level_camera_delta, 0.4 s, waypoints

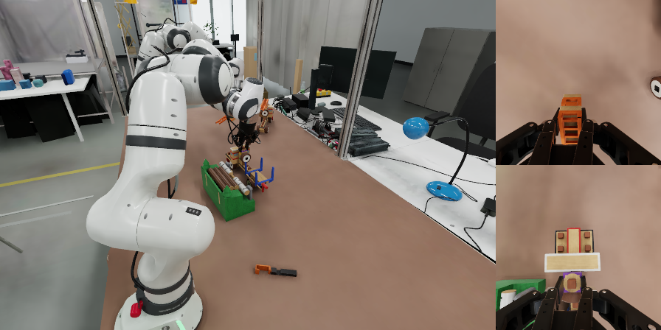R -23 567 1055, -13 96 23, 88 1 48, 30. L -104 612 1635, -12 96 -24, 90 0 -43, 32. Camera 716, 0 53 85, 100 0 0

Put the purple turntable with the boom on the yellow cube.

R499508500500501500470 L500499499500500500468
